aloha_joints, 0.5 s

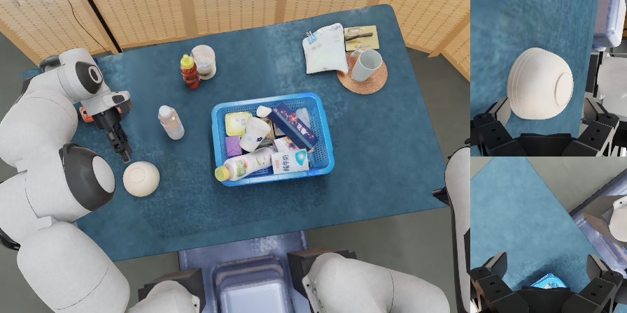R joints -24 -53 -13 -150 -10 98 55, 213 -441 369, 1 0 -100, -76 65 -1, 85. L joints 18 47 -9 -87 1 79 38, 462 314 73, -78 -22 -58, -56 -14 81, 78. Camera 152 25 1044, 25 -4 -97, -16 -99 0
[0.307, 0.815, -0.161, -1.525, 0.009, 1.386, 0.666, 0.92, -0.426, -0.923, -0.220, -2.621, -0.179, 1.712, 0.954, 1.00]

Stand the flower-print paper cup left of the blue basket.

[0.270, 0.583, -0.176, -1.587, -0.091, 1.369, 0.561, 0.91, -0.426, -0.923, -0.220, -2.621, -0.179, 1.712, 0.954, 1.00]
